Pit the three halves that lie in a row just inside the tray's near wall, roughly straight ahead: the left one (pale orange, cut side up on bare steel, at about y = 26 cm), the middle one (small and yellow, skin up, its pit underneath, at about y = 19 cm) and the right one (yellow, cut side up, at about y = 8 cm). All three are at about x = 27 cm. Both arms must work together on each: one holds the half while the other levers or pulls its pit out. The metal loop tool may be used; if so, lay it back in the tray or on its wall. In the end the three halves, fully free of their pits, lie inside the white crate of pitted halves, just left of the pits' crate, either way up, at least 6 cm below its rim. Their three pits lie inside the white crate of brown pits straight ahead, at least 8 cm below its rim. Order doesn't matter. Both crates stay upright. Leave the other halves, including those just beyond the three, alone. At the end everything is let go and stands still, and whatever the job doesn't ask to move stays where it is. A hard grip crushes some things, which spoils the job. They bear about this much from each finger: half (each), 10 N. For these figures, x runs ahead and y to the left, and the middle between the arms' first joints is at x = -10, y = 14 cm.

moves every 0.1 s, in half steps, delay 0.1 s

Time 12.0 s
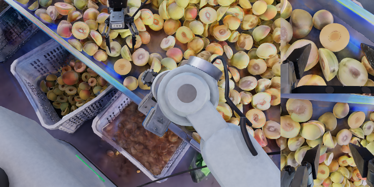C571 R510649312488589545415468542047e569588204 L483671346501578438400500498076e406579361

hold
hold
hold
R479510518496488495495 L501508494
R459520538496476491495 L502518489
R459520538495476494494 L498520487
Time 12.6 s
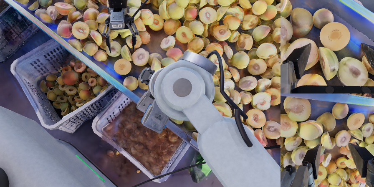C571 R507650314488589543412470537044e569588209 L483672346502579438400500497076e406578360

R460520537495476494494 L497520485
R456522545494474492494 L497520485e510492497
R459520538494478492495 L498520487e512490496
R461520539495478494500 L496518488
R456524542494476492500 L498516487
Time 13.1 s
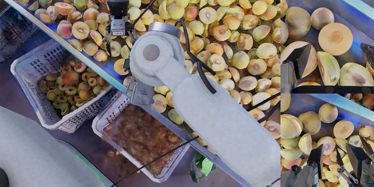C571 R496656324485592536404478517036e567585230 L483677343502579438400500497076e408578360

R463522537495480494500 L496514488
R467528537496482495500 L496516488
R467540539496482495500e473498565 L498518487
R473530525495488496500e478488544 L497514490
R489532516 L497512490
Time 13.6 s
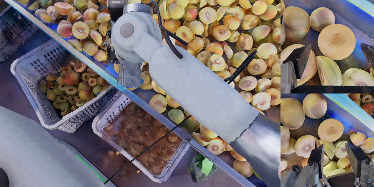C571 R486663334484594530401483500035e561586246 L483680340502579438400500497076e408578360

R493536518500498497500 L497512490
R488542514 L496514488
R493524508 L497510492
R496518505e493488508 L496508495
R498520507e492482506 L496508495
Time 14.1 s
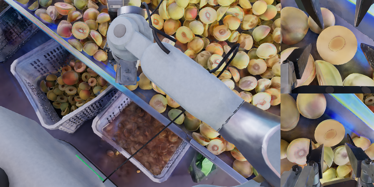C571 R484671337485595529401485498035e559588252 L483682339502579438400500498076e409579360

R500522507 L498508494
R501516504 L498506494
R498514504 L496506495
R498514504 L496506495
R498514504e492484506 L498506497
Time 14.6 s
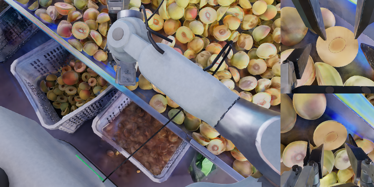C571 R484675338485595529401485498035e558587254 L483683338502579438400500498076e409579360

R498512504e492478506 L498506497
R504508505 L498506497
R502504503 L498504497501502502495
L498504497501502502495
L498504497500500500494
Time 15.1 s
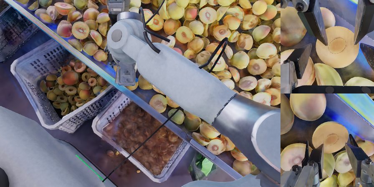C571 R483677339485595529401485498035e556585255 L483684337501579439400500498073e409579360

L497502500500500500494
L497502500500500500494
L498502501500500500494
L498500501500500500494
L500500500500500500494
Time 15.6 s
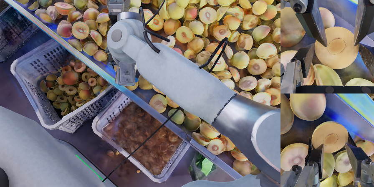C571 R483677339485595529401485498035e556585255 L483684337501579439400500498064e409579360

L500500500500500500495
hold
hold
L500500500500500500507
hold
hold
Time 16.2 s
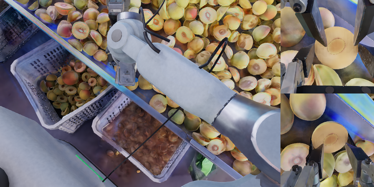C571 R483677339485595529401485499035e556585255 L483684337501579439400500498063e409579360

hold
R502504499498498501500
R504510499496498501500
R506514498494498502500
R504514499494498502500
R503510500e491480504
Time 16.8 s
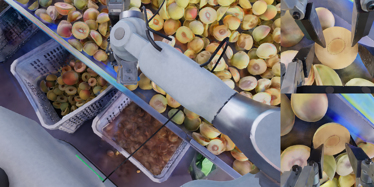C571 R484679339484595526401484497035e556586256 L483684337501579439400500498063e409579360

R500506500e491474504
R503504498
R503504498
R503504498
R503506498
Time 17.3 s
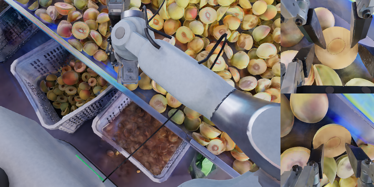C571 R484680339483595525401483497035e555583256 L483684337501579439400500498063e409579360

R503506498e492482503
R503508498e491478502
R506506498
R500500500
hold
hold
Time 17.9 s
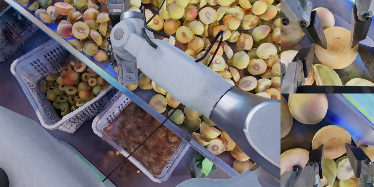C571 R483681339483595525401483497034e554581257 L483684337501579439400500498063e409579360

hold
R500502500501500502495
R500502500501500502495
R498502497498500501493
R493502498500500500495
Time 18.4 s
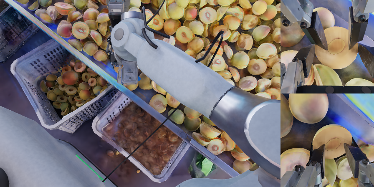C571 R484681339483595526401483497030e554581257 L483684337501579439400500498063e409579360

R494502499e492486503
R492502499e491482504
R490500497
R490500497
R492502496500498493500
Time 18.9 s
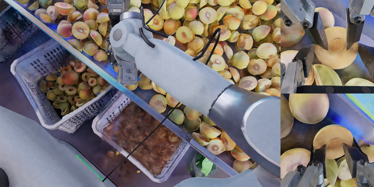C571 R484681340484595526401484498027e552578258 L483684337501579439400500498063e409579360

R493504498498498484500
R495504496500498480500
R496506498500498480500
R496506498500498490495
R496504498500498497495
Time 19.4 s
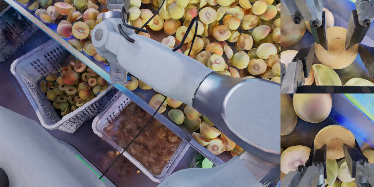C571 R484682340498597526400499498026e546574263 L483684337501579439400500498063e409579360

R495502496500500500492
R495502496500500500495
R495502496498498501495e506510501
R500500500500500500506
hold
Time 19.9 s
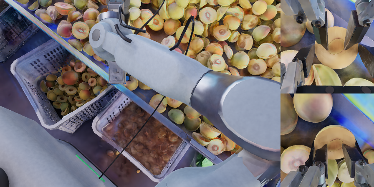C571 R484682340499597526400500498024e546574264 L483684337501579439400500498063e409579360

hold
hold
R500496500
R500492500
R500484497
R500478497
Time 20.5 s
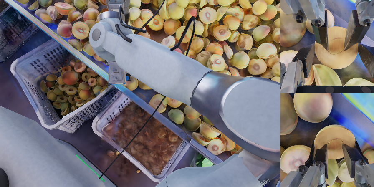C571 R484681340499597526400500498024e546574263 L483684337501579439400500498063e409579360

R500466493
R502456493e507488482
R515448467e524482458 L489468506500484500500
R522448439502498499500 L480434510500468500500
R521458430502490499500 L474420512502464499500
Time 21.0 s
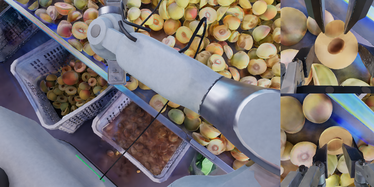C571 R486672334499597526400499499024e549570258 L482680338506579439401500490063e404577360

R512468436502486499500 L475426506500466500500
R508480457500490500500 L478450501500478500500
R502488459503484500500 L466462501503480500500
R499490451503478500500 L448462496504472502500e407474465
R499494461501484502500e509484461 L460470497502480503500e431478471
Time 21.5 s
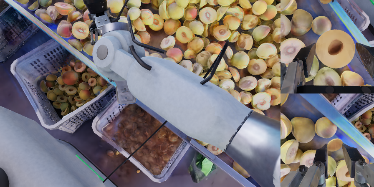C571 R488667320496596526401499487024e555567244 L475666340522580444407500463061e383570355

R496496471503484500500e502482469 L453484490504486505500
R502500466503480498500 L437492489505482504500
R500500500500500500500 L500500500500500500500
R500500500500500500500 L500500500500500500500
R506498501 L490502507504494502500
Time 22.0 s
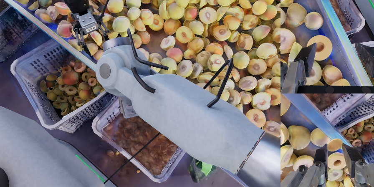C571 R487667314492596526403499477024e557566238 L468663339526582449411499453060e369569350

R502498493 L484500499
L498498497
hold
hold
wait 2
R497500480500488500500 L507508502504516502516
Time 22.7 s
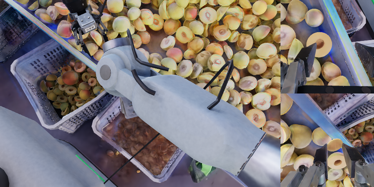C571 R487666314493596527403499475024e557566236 L466663340527582450413499451060e369568349

R495502456503474500500 L516514508510532503516
R492504446503470500500 L524516512514536502511
R492506442500470500500e475428446 L523514515513536500500
R500504443500472497500e471430447 L524514512511536502500
R503504443502472499500 L525516514514536502500
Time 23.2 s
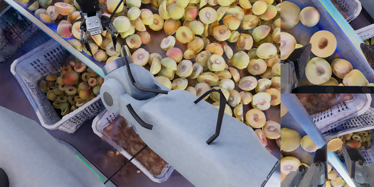C571 R485667303486595526412499453024e557561228 L470666342512587453403501478075e383565352

R500514450502474499500 L524516512514536502500e577478500
R498524454499476498500e498492474 L524516509511534502500e575480497
R494538462497478500500e494490499 L520522510511528502500
R499550471498482497500 L516526505508524501500
R497566480495486496500 L511528494503516500500
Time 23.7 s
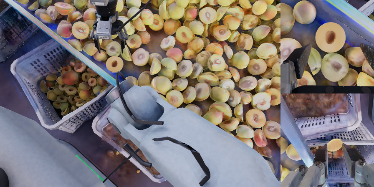C571 R484672293481595524425501434024e555556221 L474671345497592461400500507075e399561353

R494574485494490499500e485496563 L507530490502508499500
R497554492497494500500e472478553 L504522492
R506554495496494495500 L500520487
R504564502496494495500 L499524488
R500560500495496496500e471498569 L499524488
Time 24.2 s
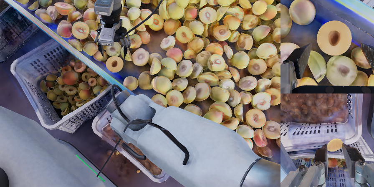C571 R483687291482596519431501428024e552556234 L476677344496593463401500513075e403563354

R500560500496496498500e467498569 L499522488
R507562502496494495500 L500520490
R506558501496494495500 L497518490
R501534502 L498512494
R501528502 L499510496
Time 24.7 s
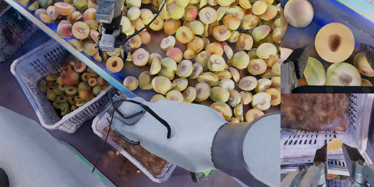C571 R483701290483597515435501424024e548560249 L475681342495593463401500513075e404565355

R502530503499498498500 L501510494
R503530500 L500510493
R502524503 L500508493
R502520503500498500500 L499508496
R502518503 L500506497e499512506
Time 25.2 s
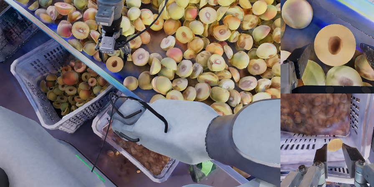C571 R483707290484598514436501423024e548565254 L475683341496593463401500513075e404565355

R502516503 L500506497e498514507
R502516503499500498500 L502504496
R502516503e508522507 L502504496
R502512503e511522502 L502504496
R501506504 L500502497500500500495
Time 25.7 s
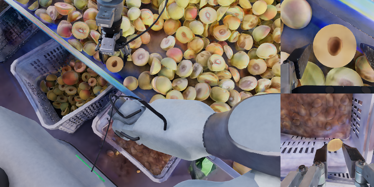C571 R483711290484598513437500422024e548568256 L475684341495593463401500513075e404567356

R502502506 L500502497500500500495
R504500505 L503500498500500500494
R504500505 L503500498500500500494
R502500503 L502500499500500500494
L502500499500500500494
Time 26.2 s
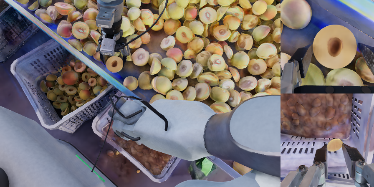C571 R483711290484598513437500422024e549569256 L475685340495593463401500513067e404567356

L502500499500500500494
L500500500500500500494
hold
hold
hold
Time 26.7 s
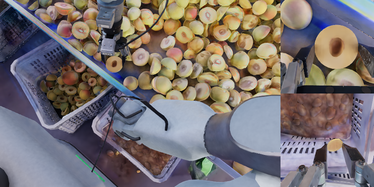C571 R483711291484598513437500422024e549570257 L475685340495593463401500513062e404566356

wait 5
R501526502 L498476501500498500500
R501550502 L496450501500494500500
R502564499 L492432506500486500500
R502566499 L486428508500480500500
R502566499e516574515 L474432509502470499500
R503566498e519578509 L463436507502464499500
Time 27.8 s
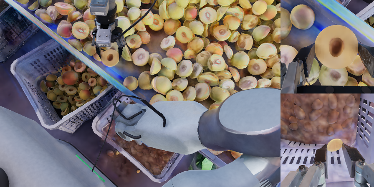C571 R483724292484598514437501422024e550580262 L473671341499593462400499500062e395562353

R500564497 L446454500499464498500
R500564500 L436468495499464498500
R500540497 L457484492500478500500e438488474
R502536499e511546494 L458494486499482498500e441494471
R501542502e512554493 L440500487499476498500
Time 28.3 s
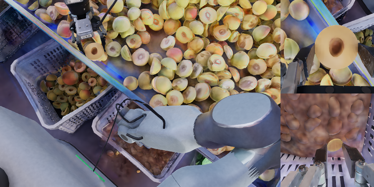C571 R484737292484598514437501422024e552594265 L461663341511593464404500472062e372560346

R499542498 L440502487497476500500
R500522500 L441500484497476500500
R500506500 L435500486500472500500
L443502483499476498500
Re507510492 L444500482498478497500e414552447
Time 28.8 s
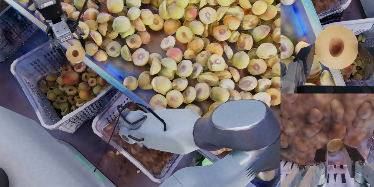C571 R484743292484598514437501423024e553601264 L445664338519592466413499450062e350568337

Re507512492 L437502485499474498500e413546433
L443502487499476498500
L449512488499480498500
L442526496500480500500e477438422
L449524495500484500500e492442439
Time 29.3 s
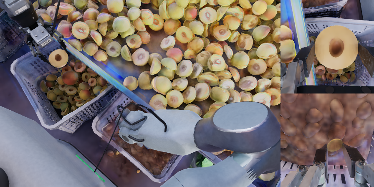C571 R484743292484598514437500423024e554602263 L431666336527592470425500433062e334574322

L456536500500488503500
L459552505501492502500
L459556505500492503500
L462556506500494503500
L464560509501496502500
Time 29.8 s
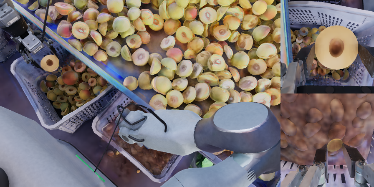C571 R484743292484598514437501422024e554602263 L421677337528592474432500427062e333566314

L463564510500496503500
L476542505
L478542507500496500500
L474554512503496500500
L464566509
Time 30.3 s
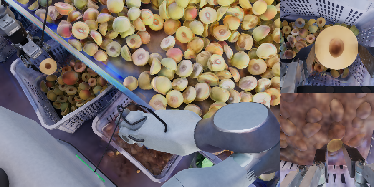C571 R484743292484598514437500422024e554602263 L414690340528593476434501425062e333567317

L476542505500498503500
L478544507500496503500e509504518
L476556511e511512524
L467568509500496503500
L476544505
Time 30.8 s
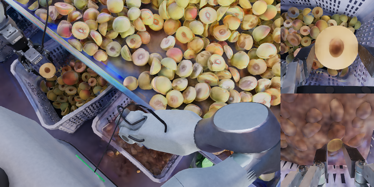C571 R484743292484598514437500422024e554602263 L407704342527594477435500424062e335571322

L482546503
L483560507
L478572504501498502500
L485544503
L490546500
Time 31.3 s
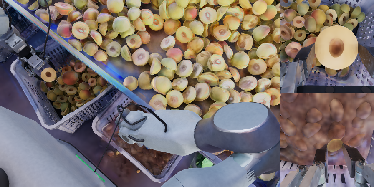C571 R484743292484598514437500422024e554602263 L403717343526594478436500423062e335579327

L492562503
L490576500
L491548502
L491548502
L494562505
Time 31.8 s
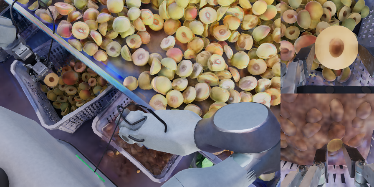C571 R484743292484598514437500422024e554602263 L401731344526594478436500423062e334590331

L493570498
L493548500
L494540502
L495540504
L496538501
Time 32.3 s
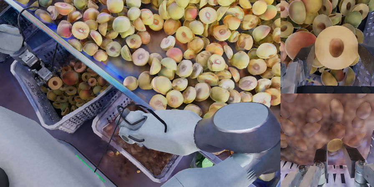C571 R484743292484598514437500422024e554602263 L400744344526594478436500423062e334600333

L494530502
L496524501
L497520500
L497516500
L498514501
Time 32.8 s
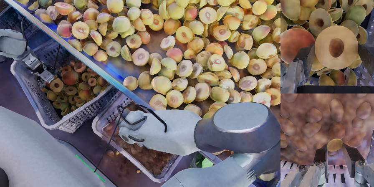C571 R484743292484598514437500422024e554602263 L400751344526594479437500423062e335606333

L498514501
L500514500
L499512498
L499506498
hold
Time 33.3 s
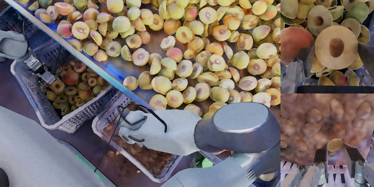C571 R484743292484598514437500422024e554603263 L399753344526594479437500423062e335609334

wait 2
R500506500 L500506500
R500512500 L500512500
R501514502 L500514500
R502514503 L500514500
R502512503 L500514500
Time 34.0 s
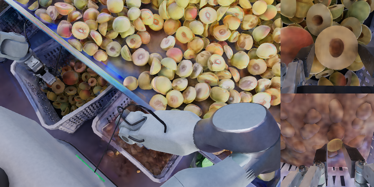C571 R483745291484598513437500422024e554604263 L399756344526594479436500423062e335611334

R501512502 L500514500
R501508502 L498514501
R503504500 L498514501
R502502503 L499514498
R502502503 L499514498
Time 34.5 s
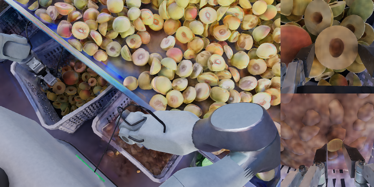C571 R483746291484598513437500422024e553605263 L399759344526594478436500423062e336614334

R500500500 L500500500
L500500500
hold
hold
hold
R500500500500500500514 L500500500500500500514
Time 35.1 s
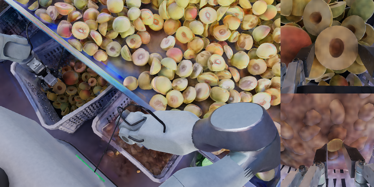C571 R483746292484598514437500422024e553605264 L400759344526594478436500423062e336615334

R500498500500500500507 L500498500500500500514
R500492500 L500492500500500500511
R500486500 L500486500
R501474502 L500460500
R502462503 L503438500
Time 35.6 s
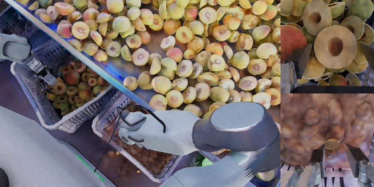C571 R483744291484598513437500422032e553604263 L399758344526594478437500423075e335612334

R502454503 L509420498500506497500
R503454500 L516414495502512496500
R504458499 L521416495504516495500
R506460498 L526422491505518494500
R506464495 L524428489505518494500
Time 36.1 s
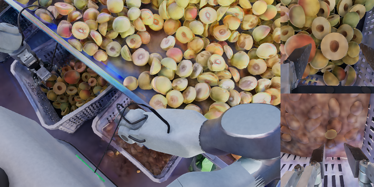C571 R484735291484598513437500422032e555595260 L401739343526594478431502428075e334596332

R508466494 L524430489502518493492
R510464493e497454490 L526428491504520492492
R510462493e494450489 L525426494505520494494e511434492
R509478496 L518452494505512496500e513454498
R508478491 L517454493502512496500
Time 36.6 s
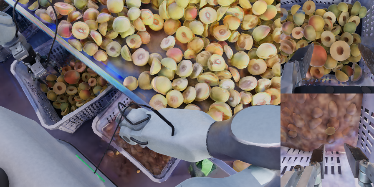C571 R486726289484598514437501422032e555586257 L406722342527594478421508439068e335583329

R513470488 L518440487502518496500
R516462488e496448478 L522426493505520494500
R511476492e491458492 L518452494504514495500
R516466488 L523442491504516495500
R520452480 L535412487507526492500
